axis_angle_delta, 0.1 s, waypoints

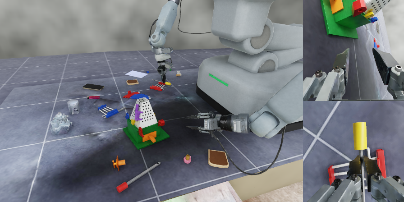R 159 -423 55, -12 14 -98, 78 62 0, 6. L 266 134 97, 62 -71 -32, -10 -48 87, 35. Camera 642 747 584, -28 -83 -48, -95 31 0

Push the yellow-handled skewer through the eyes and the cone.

right position: 1.5 8.5 4.4; rotation: 0.18 -0.04 -0.98 16.0; gripper: 0.0
left position: 0.0 0.0 0.0; rotation: 0.47 0.79 0.39 0.2; gripper: 3.4
